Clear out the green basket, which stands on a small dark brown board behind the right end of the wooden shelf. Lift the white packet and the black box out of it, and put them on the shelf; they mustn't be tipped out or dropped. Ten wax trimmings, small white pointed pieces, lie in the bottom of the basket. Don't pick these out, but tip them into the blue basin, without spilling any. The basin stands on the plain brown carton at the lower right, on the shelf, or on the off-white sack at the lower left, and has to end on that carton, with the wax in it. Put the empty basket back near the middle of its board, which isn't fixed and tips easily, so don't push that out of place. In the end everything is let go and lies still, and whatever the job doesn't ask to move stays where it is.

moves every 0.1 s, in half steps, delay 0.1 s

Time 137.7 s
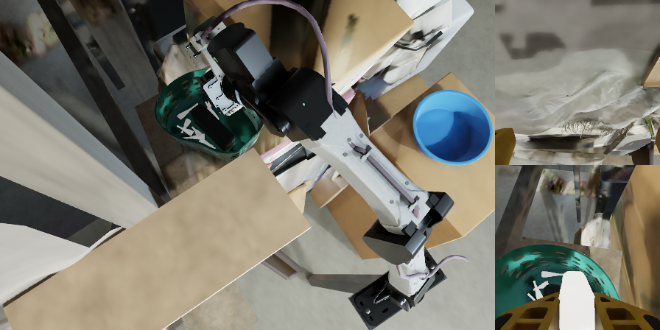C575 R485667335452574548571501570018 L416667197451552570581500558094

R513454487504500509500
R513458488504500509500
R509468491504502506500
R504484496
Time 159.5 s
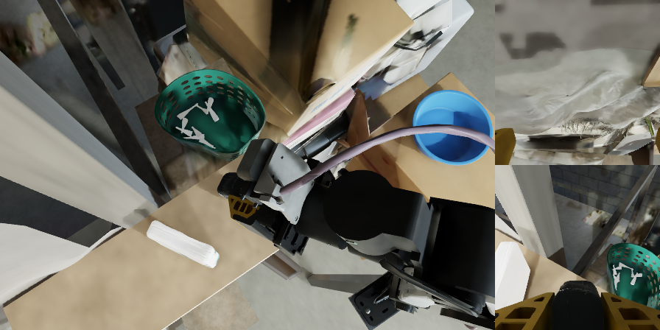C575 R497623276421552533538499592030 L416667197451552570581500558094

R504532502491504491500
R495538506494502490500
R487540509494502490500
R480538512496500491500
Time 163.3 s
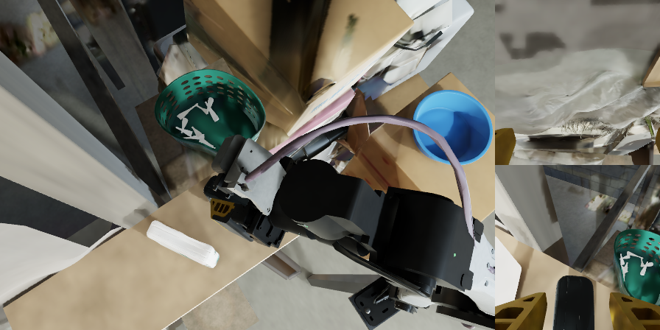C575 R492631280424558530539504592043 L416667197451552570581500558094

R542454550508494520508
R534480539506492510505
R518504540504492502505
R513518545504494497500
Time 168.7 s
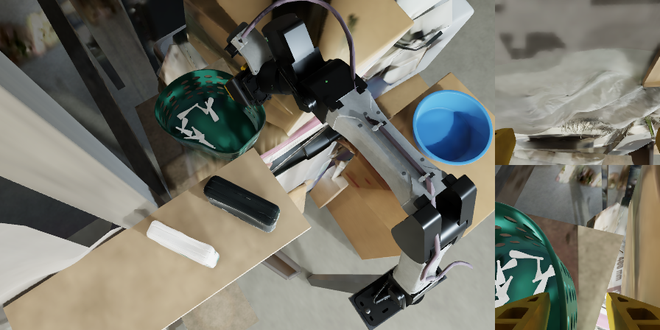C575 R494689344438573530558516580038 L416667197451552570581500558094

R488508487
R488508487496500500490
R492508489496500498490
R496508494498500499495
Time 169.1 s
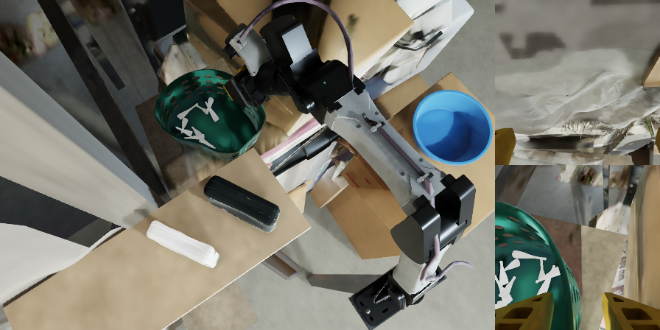C575 R494689343438573530558517580033 L416667197451552570581500558094

R499506497
hold
hold
R500496500502500501494
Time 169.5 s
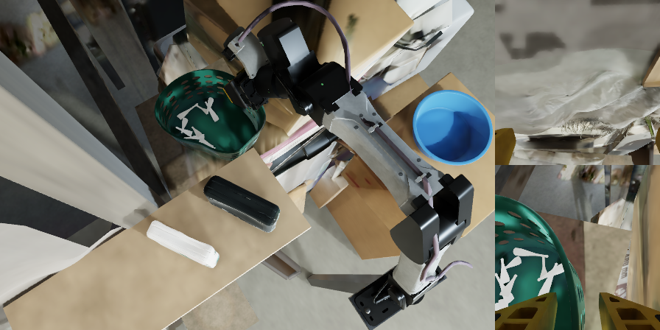C575 R493690342438573528558518580028 L416667197451552570581500558094

R502496501502500501494
R502496501
R502496501
R502496501
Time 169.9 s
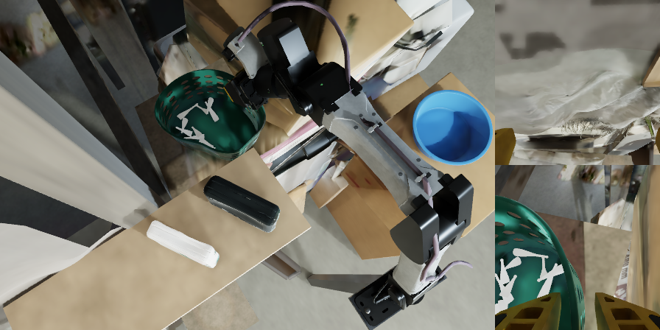C575 R493690342438573528558518580023 L416667197451552570581500558094

R502496501
R500496500500500500493
R502496501500500500493
R502496501
R500496500
R500496500
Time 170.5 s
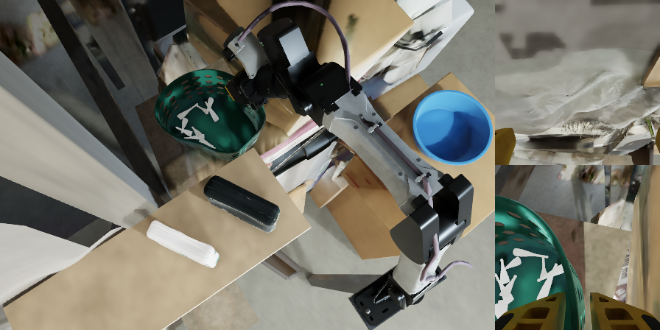C575 R493690342438573528558518580016 L416667197451552570581500558094

R502494501
R500494500502500501484
R500494500502500501484
R500496500
R500496500
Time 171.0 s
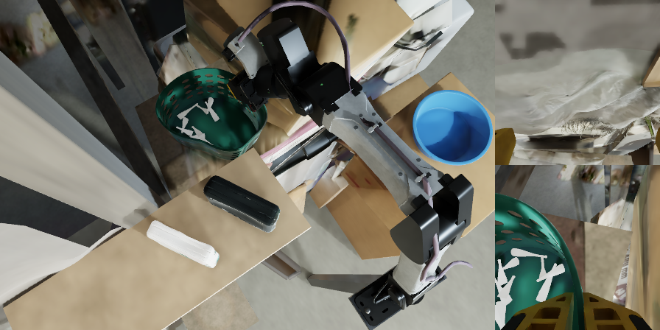C575 R493691342438573528558518580005 L416667197451552570581500558094

R500496500
R500474500
R500454500
R499434502
R493426510505500503496
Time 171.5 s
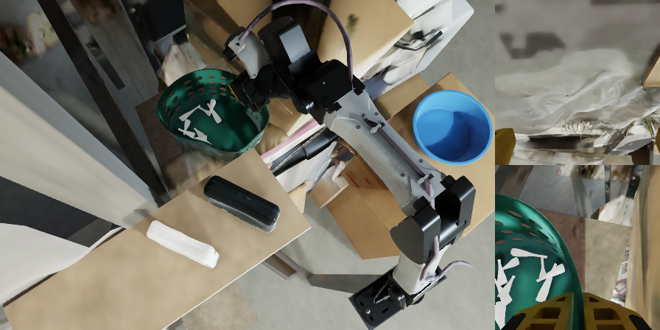C575 R494689341440575527558518579005 L416667197451552570581500558094

R493444510
R491462509
R492484507
R493494505
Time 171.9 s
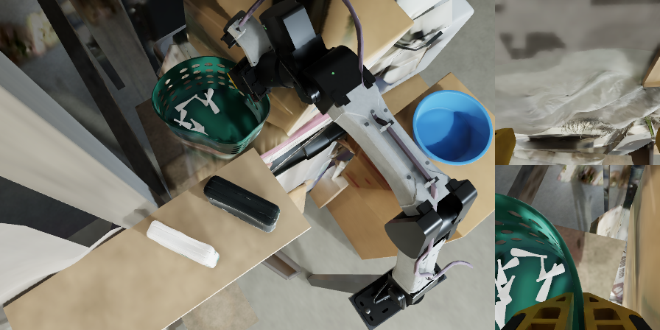C575 R494678342439574529558517580005 L416667197451552570581500558094

R494498504
R494498504
R494498504
R494498504
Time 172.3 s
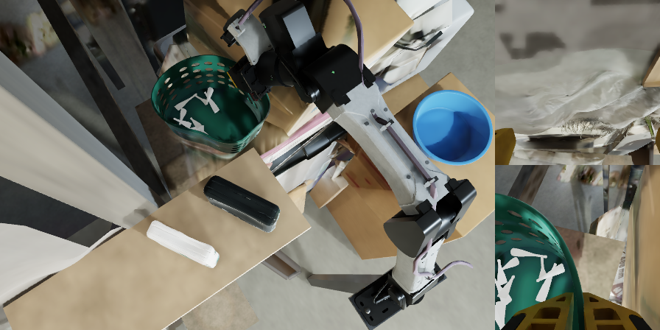C575 R494678342439574529558517580005 L416667197451552570581500558094

R495498502
R496498500
hold
hold
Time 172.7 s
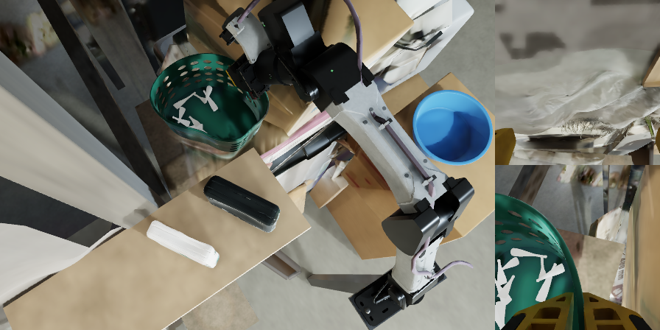C575 R493677343439574529558517580005 L416667197451552570581500558094

hold
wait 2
R525476495494512508496
R552450490488526514496
R577438485485536517496
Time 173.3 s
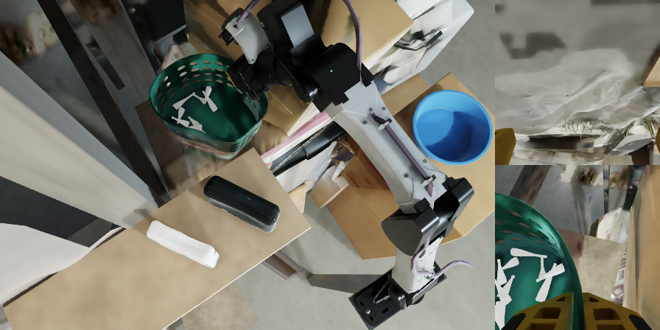C575 R493677342439574529559518579005 L416667197451552570581500558094

R598426480484540519496
R598430482487538516496
R598450482485538512496
R598470482481536511496
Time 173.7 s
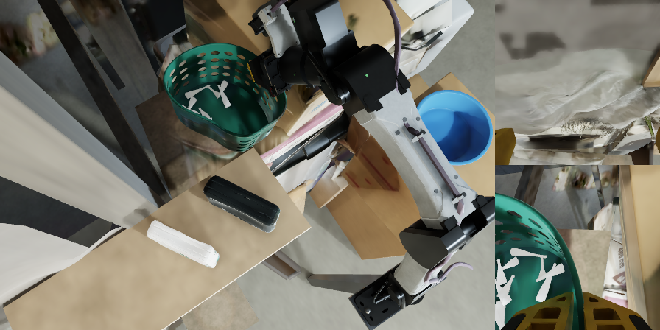C575 R504668340439572534569527567005 L416667197451552570581500558094

R600482483479536510496
R603482482484538510496
R603478478486538511496
R600478474487538512496
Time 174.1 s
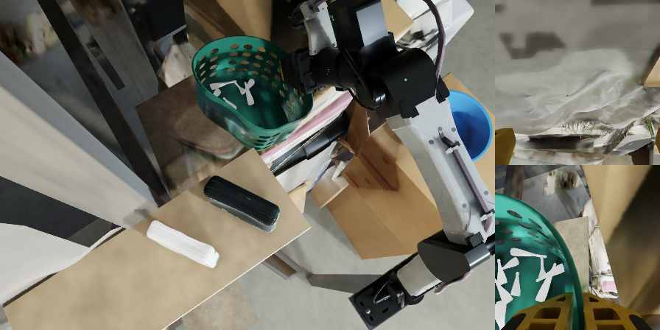C575 R518666339443573537578535552005 L416667197451552570581500558094

R603482478487538512496
R603490478487540512496
R596496479488538510496
R594500478488538510496
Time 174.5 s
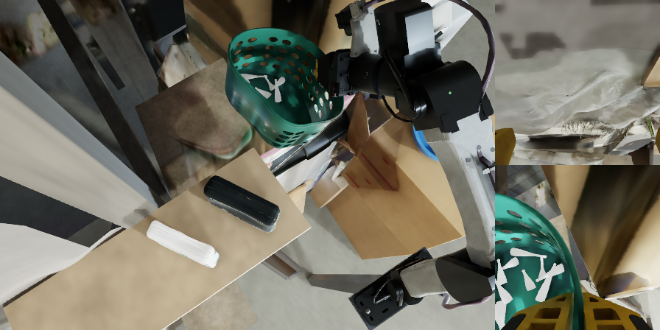C575 R531663337447573542584540537005 L416667197451552570581500558094

R598502478490540511496
R590504481491538509496
R591506479491540509496
R592508477491542509496
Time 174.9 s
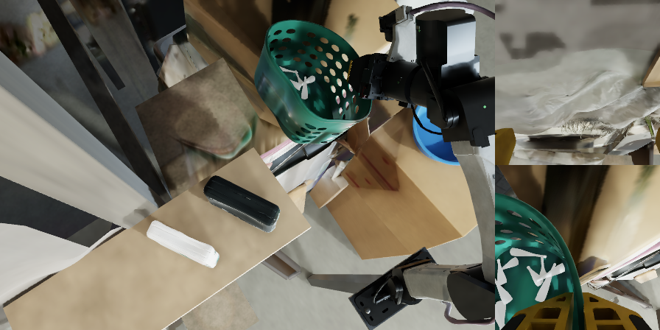C575 R546663335453573549588545517005 L416667197451552570581500558094

R582512479491538509496
R584512480493540510496
R589516480493544510496
R576514482494538508496
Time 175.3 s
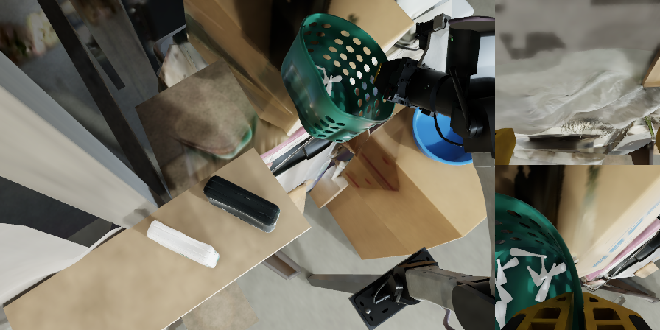C575 R559665333460574554588548499005 L416667197451552570581500558094

R578512483494540508496
R583516482493544510496
R571514484494538508496
R573516483492540507496
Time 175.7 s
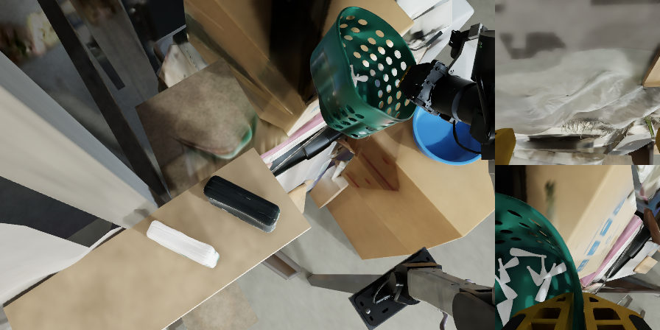C575 R570666332468575558584551481005 L416667197451552570581500558094

R579520481491544509496
R591528479486552511496
R594530478483554512496
R589530480481554511496
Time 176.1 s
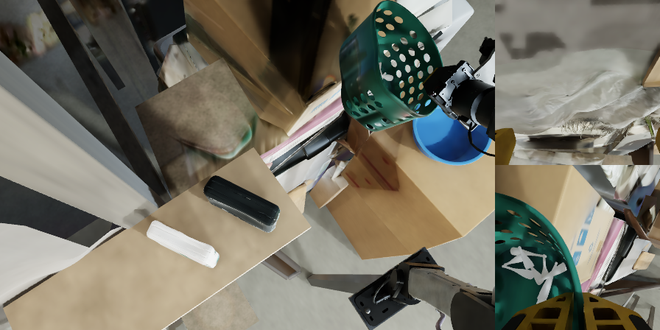C575 R582669331478577560576552461005 L416667197451552570581500558094

R586534485478552512496
R580538493476552512496
R580536500477552511496
R574534504476550508496
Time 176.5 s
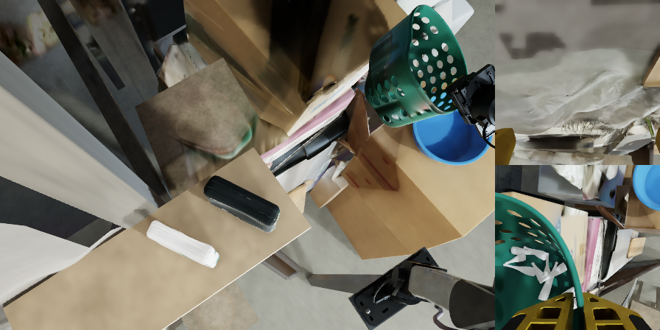C575 R594675330487584553561549438005 L416667197451552570581500558094

R572534505476550508496
R569540510473548509496
R569548510473550509496
R565556513473550509496
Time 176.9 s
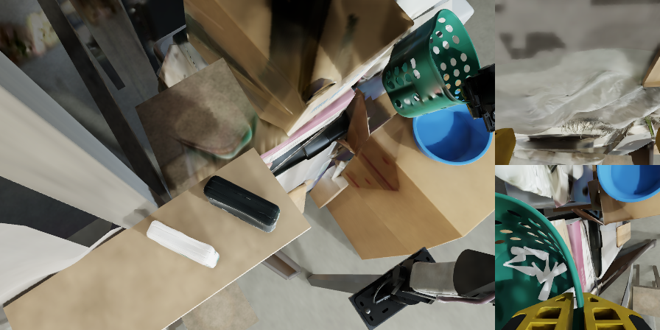C575 R603682332493591541543540419005 L416667197451552570581500558094

R563560512475550510496
R559566512478550512496
R557570511483548512496
R546556506487540509496
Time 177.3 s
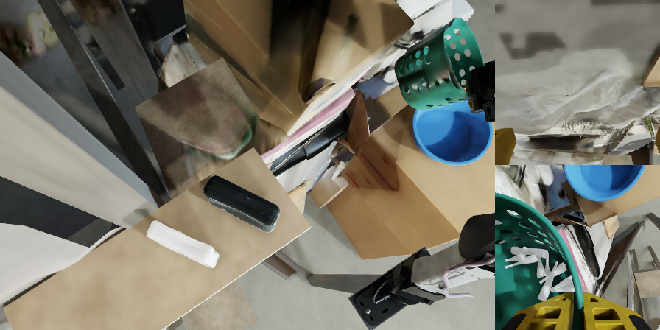C575 R611693335494596528522528407005 L416667197451552570581500558094

R541560507494538508496
R537570507497536510496
R535582502496536512496
R525598495493536514496
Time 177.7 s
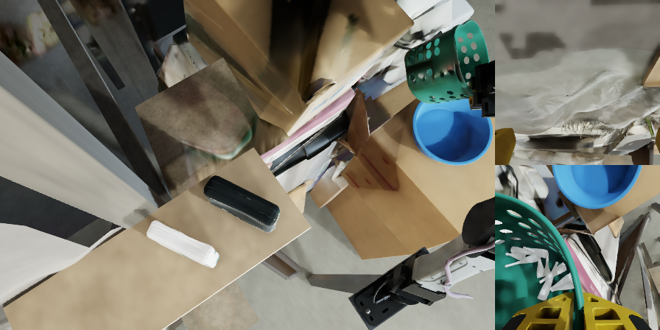C575 R616701338495596528506528404005 L416667197451552570581500558094

R520602496496534516496
R513602497501534516496
R507576490499526515496
R502576487499526515496
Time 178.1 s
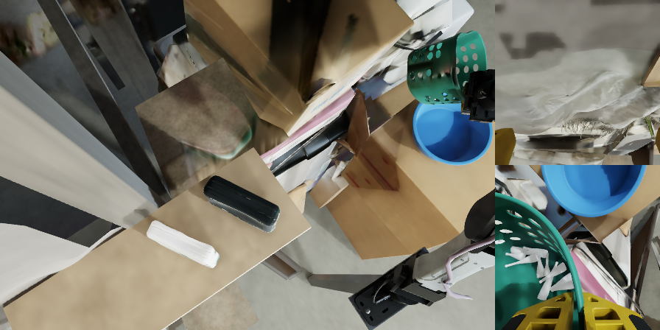C575 R619715341495595530491529405005 L416667197451552570581500558094

R499582493503528513496
R498598495504532515496
R496580485497526514496
R492580485497526514496
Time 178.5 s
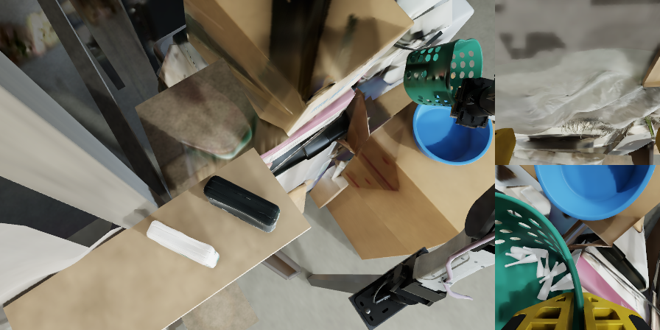C575 R619727343496594534480533408005 L416667197451552570581500558094

R491574491501526512496
R489576490501528512496
R486574484496526512496
R486556484495518509496
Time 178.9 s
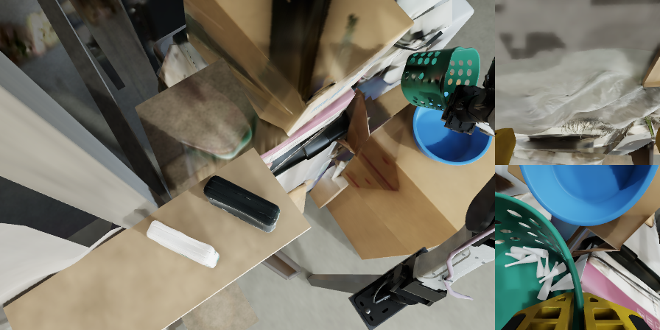C575 R620736344497592538468535412005 L416667197451552570581500558094

R488544485496516507496
R491540487497514505496
R491540487497514505496
R488542483496512504496
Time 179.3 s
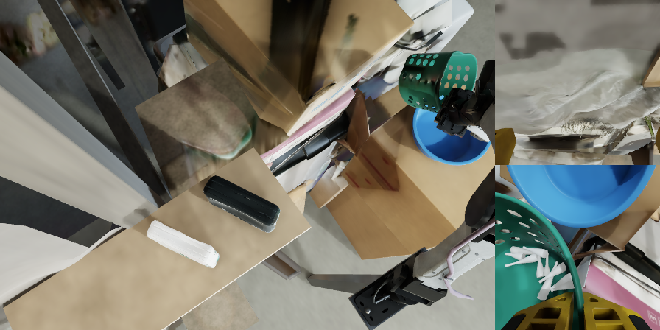C575 R619741345497592539462535415005 L416667197451552570581500558094

R489540481496512504496
R491538482496510504496
R493536483496510503496
R493534483496510503496
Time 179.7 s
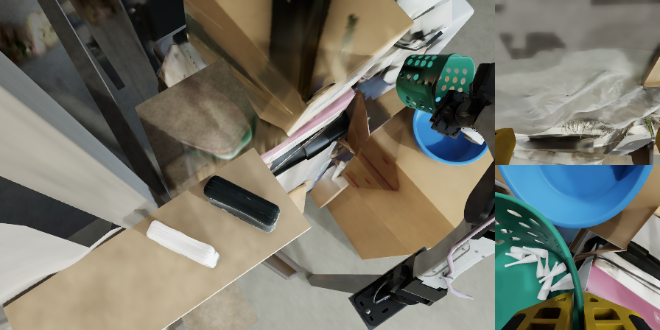C575 R618744346497592540457535417005 L416667197451552570581500558094

R492528480495508502496
R495524479495506502496
R497520479495504502496
R499520479493504501496
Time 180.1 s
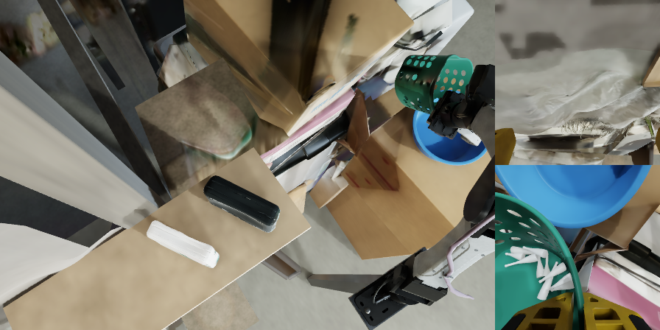C575 R617746346497591541455535418005 L416667197451552570581500558094

R499520479496504500496
R499520479496504500496
R500516482
R503506490
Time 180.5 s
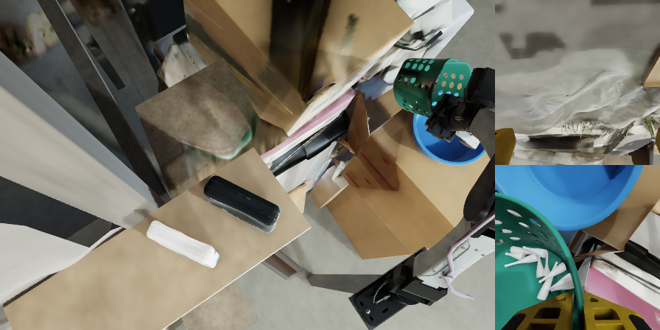C575 R616748344497592539455534417005 L416667197451552570581500558094

R504500497
hold
hold
hold
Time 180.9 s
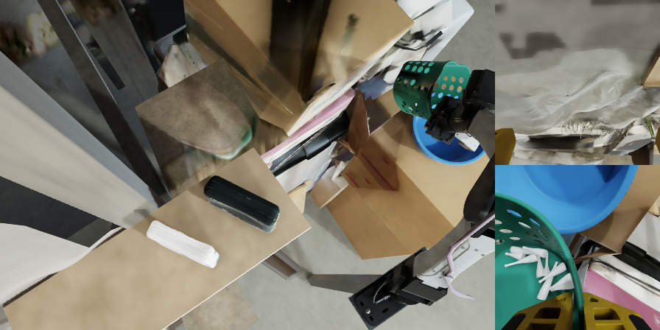C575 R616749343498592538454533418005 L416667197451552570581500558094

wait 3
R510512498509500513496
R518526496518500527496
R518536491523498539496
R506544488524494546496
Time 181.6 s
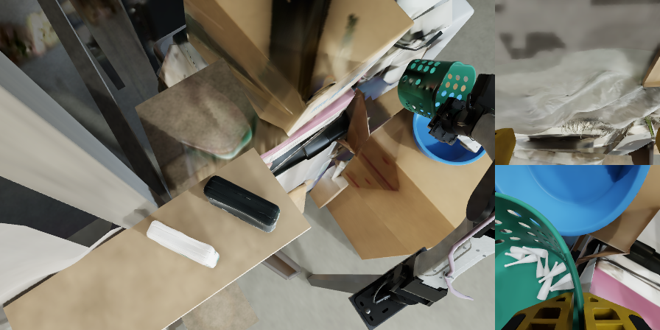C575 R620750344495589545450537422005 L416667197451552570581500558094

R487540491525490548496
R475532496527488549496
R476522499528488546496
R478518500528488543496
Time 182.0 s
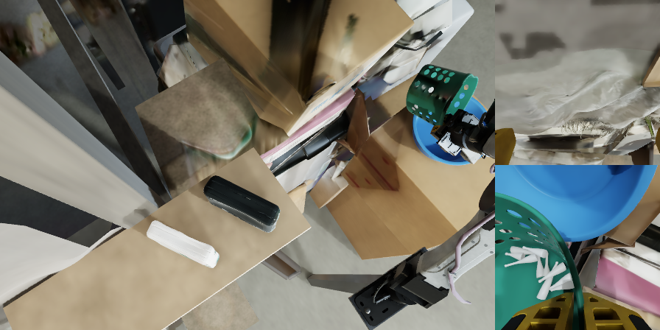C575 R622756342482582554443536426005 L416667197451552570581500558094

R479514496524490541496
R482512495525490539496
R488510494526490538496
R491510491526490538496
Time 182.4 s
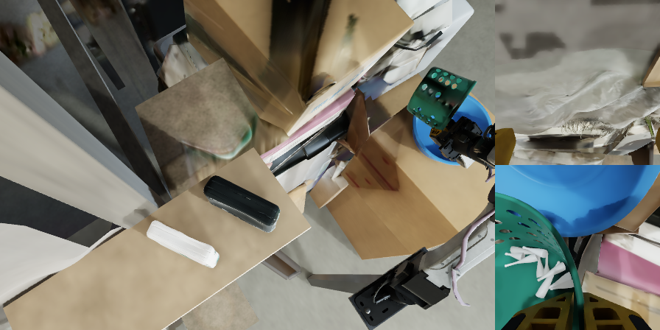C575 R622760342468570564436534431005 L416667197451552570581500558094

R491504491526490538496
R492498494528490537496
R496484498531490536496
R500472500534492535496
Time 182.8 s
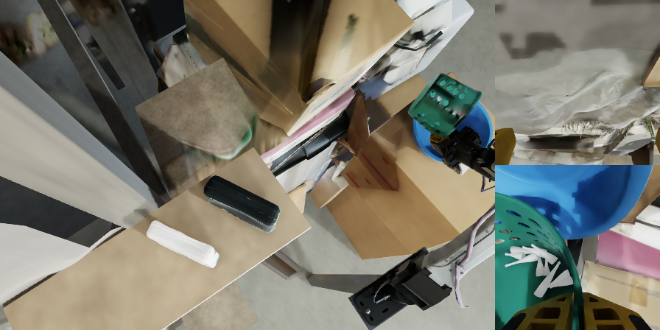C575 R623764339458559569431528433005 L416667197451552570581500558094

R507460504535492533496
R511450505537492534496
R511446505537492534496
R508448502537492534496
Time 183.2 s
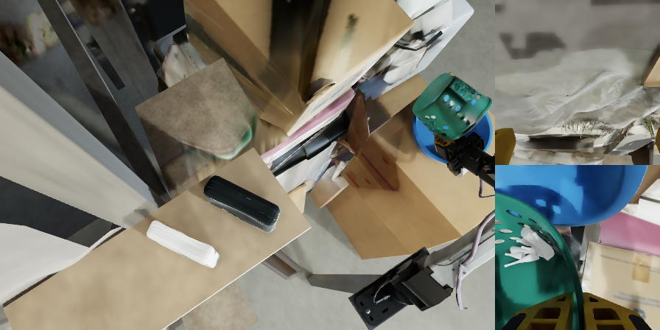C575 R624762338451545575427525437005 L416667197451552570581500558094

R507450499535492533496
R508450497535492533496
R507452499532494530496
R507454499531494527496
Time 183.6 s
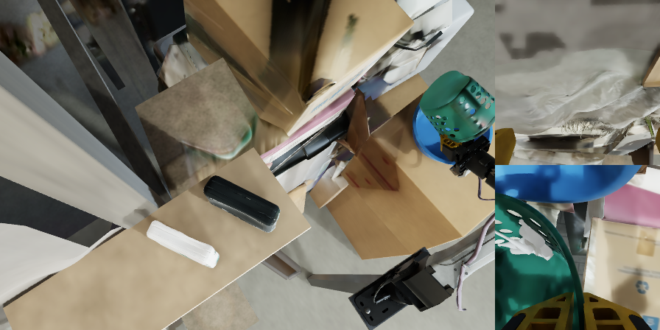C575 R626758337445530578423520439005 L416667197451552570581500558094

R504460500526494520496
R505468503521496515496
R505474503518496509496
R505478503516496508496
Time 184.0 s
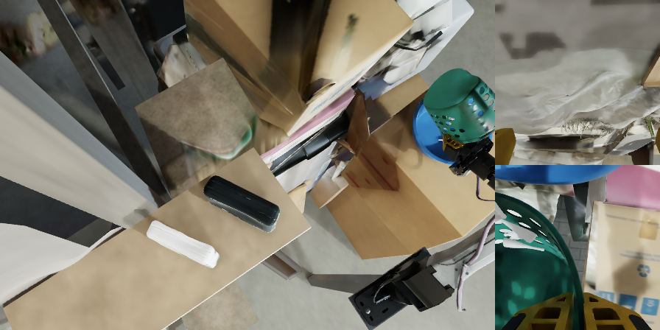C575 R626755337443522579423519439005 L416667197451552570581500558094

R505480503514498507496
R505480503514498507496
R504484502512498508496
R502488501508498506496
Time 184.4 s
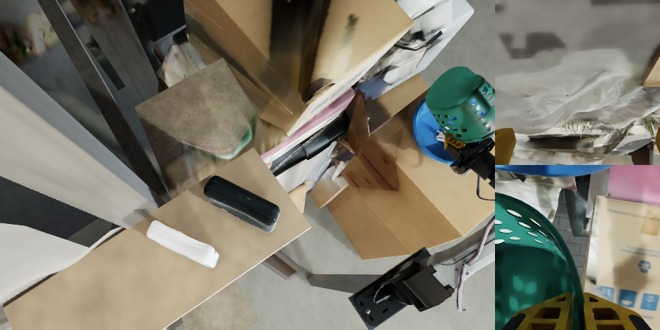C575 R627754338443518580423520440005 L416667197451552570581500558094

R500492500505498503496
R498494499
hold
hold
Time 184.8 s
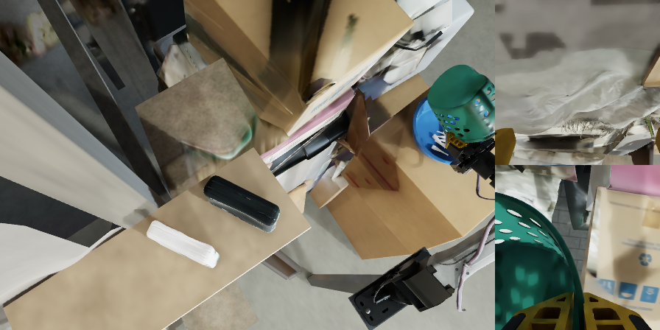C575 R627752338442514580423520440005 L416667197451552570581500558094

hold
hold
hold
hold
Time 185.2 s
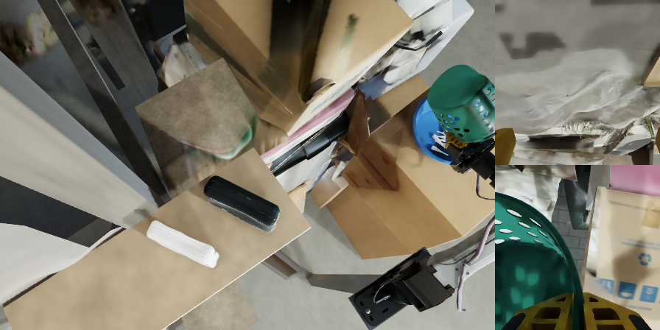C575 R627752338441514580423520440005 L416667197451552570581500558094

R493506505489500486496
R487510512480500472496
R482508513472500461496
R473496518470500453496
R473480518470498449496
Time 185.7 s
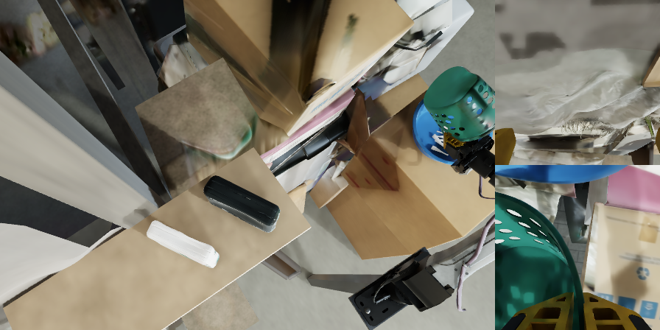C575 R626754338444527578425522438005 L416667197451552570581500558094

R477474515467500450496
R480458508473498451496
R481444502480494452496
R479418492492484453496
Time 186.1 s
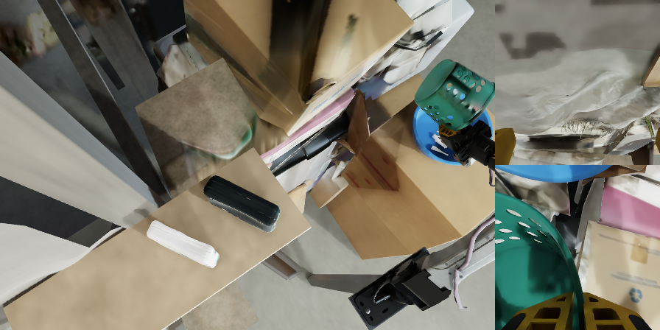C575 R621748341449548571433529432005 L416667197451552570581500558094

R477400484503476454496
R476382481519468454496
R474370485529464452496
R468370484537462454496
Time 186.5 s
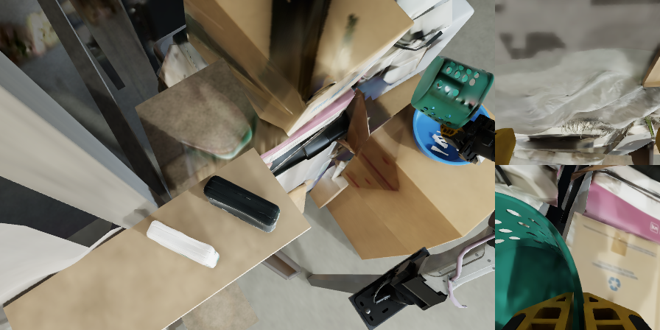C575 R616734336448557564446536424005 L416667197451552570581500558094

R462376483539460455496
R456386480540462457496
R452392480542462461496
R447398480543462463496
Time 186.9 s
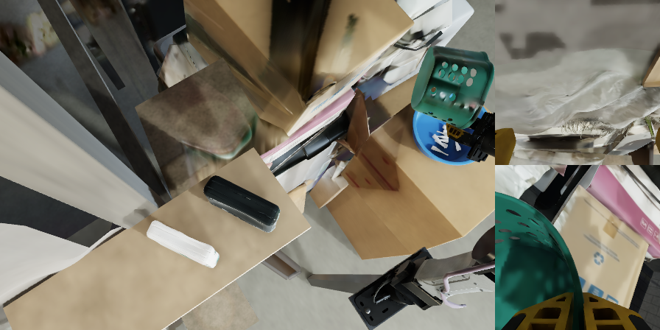C575 R610716331447556564468556424005 L416667197451552570581500558094

R439406478543462468496
R437416479540460469496
R432422479540460469496
R431428481538460470496
